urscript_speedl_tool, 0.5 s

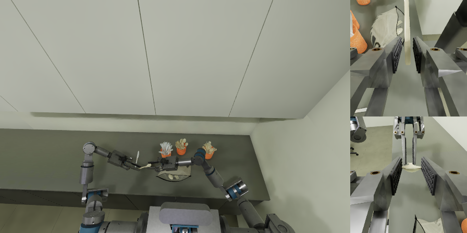R -186 978 439, -88 46 13, 16 2 99, 30. L -276 1041 448, 75 64 -12, -14 -3 -99, 18. Camera 1283, -1 74 67, 100 1 0

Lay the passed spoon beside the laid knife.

speedl(in_tool([-0.001, -0.001, 0.001, 0.00, 0.00, 0.00]), a=5) # right
rq_move(191) # right
speedl(in_tool([0.000, 0.000, 0.000, 0.00, 0.00, -0.01]), a=5) # left
rq_move(255) # left
